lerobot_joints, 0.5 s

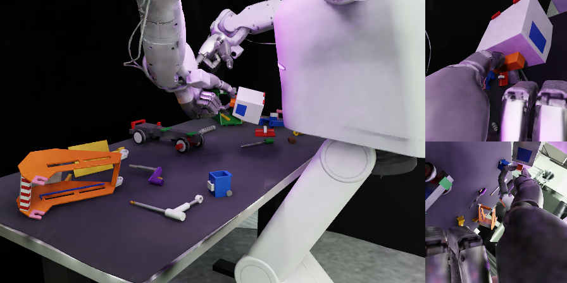R joints 99 -42 -16 72 -74 35 29, 459 -115 221, -56 43 -70, -81 -47 36, 89, tips -52 -44 202, -52 -148 200, -18 -75 99, 1 -78 91, 19 -87 80. L joints 107 -44 -42 99 -3 28 -17, 309 32 171, -68 -71 -16, 34 -12 -93, 12, tips -39 85 193, -39 105 194, -17 75 101, 3 76 93, 21 82 84. Camera -227 922 338, 54 -80 -26, -83 -56 0
{"right_j1.pos": 98.8, "right_j2.pos": -42.4, "right_j3.pos": -15.7, "right_j4.pos": 72.1, "right_j5.pos": -74.2, "right_j6.pos": 35.1, "right_j7.pos": 28.6, "right_grip.pos": 95, "right_thumb_x.pos": -51.9, "right_thumb_y.pos": -44.0, "right_thumb_z.pos": 201.7, "right_index_x.pos": -52.3, "right_index_y.pos": -148.1, "right_index_z.pos": 200.2, "right_middle_x.pos": -17.5, "right_middle_y.pos": -74.8, "right_middle_z.pos": 99.2, "right_ring_x.pos": 1.1, "right_ring_y.pos": -78.4, "right_ring_z.pos": 90.6, "right_little_x.pos": 19.3, "right_little_y.pos": -86.8, "right_little_z.pos": 80.0, "left_j1.pos": 106.9, "left_j2.pos": -43.9, "left_j3.pos": -41.5, "left_j4.pos": 99.1, "left_j5.pos": -3.4, "left_j6.pos": 28.4, "left_j7.pos": -16.9, "left_grip.pos": 13, "left_thumb_x.pos": -39.3, "left_thumb_y.pos": 85.3, "left_thumb_z.pos": 193.0, "left_index_x.pos": -38.9, "left_index_y.pos": 105.3, "left_index_z.pos": 193.5, "left_middle_x.pos": -16.6, "left_middle_y.pos": 74.7, "left_middle_z.pos": 100.7, "left_ring_x.pos": 2.8, "left_ring_y.pos": 75.6, "left_ring_z.pos": 92.7, "left_little_x.pos": 20.6, "left_little_y.pos": 82.5, "left_little_z.pos": 84.1}

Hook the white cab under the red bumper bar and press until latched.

{"right_j1.pos": 101.0, "right_j2.pos": -42.3, "right_j3.pos": -16.7, "right_j4.pos": 77.1, "right_j5.pos": -82.2, "right_j6.pos": 31.3, "right_j7.pos": 33.7, "right_grip.pos": 97, "right_thumb_x.pos": -51.6, "right_thumb_y.pos": -44.7, "right_thumb_z.pos": 201.9, "right_index_x.pos": -52.3, "right_index_y.pos": -148.0, "right_index_z.pos": 200.2, "right_middle_x.pos": -17.5, "right_middle_y.pos": -74.8, "right_middle_z.pos": 99.2, "right_ring_x.pos": 1.1, "right_ring_y.pos": -78.4, "right_ring_z.pos": 90.7, "right_little_x.pos": 19.3, "right_little_y.pos": -86.8, "right_little_z.pos": 80.0, "left_j1.pos": 106.9, "left_j2.pos": -43.9, "left_j3.pos": -41.5, "left_j4.pos": 99.1, "left_j5.pos": -3.4, "left_j6.pos": 28.4, "left_j7.pos": -16.9, "left_grip.pos": 0, "left_thumb_x.pos": -39.4, "left_thumb_y.pos": 85.2, "left_thumb_z.pos": 193.1, "left_index_x.pos": -38.9, "left_index_y.pos": 105.3, "left_index_z.pos": 193.6, "left_middle_x.pos": -16.6, "left_middle_y.pos": 74.7, "left_middle_z.pos": 100.7, "left_ring_x.pos": 2.8, "left_ring_y.pos": 75.5, "left_ring_z.pos": 92.7, "left_little_x.pos": 20.6, "left_little_y.pos": 82.5, "left_little_z.pos": 84.1}
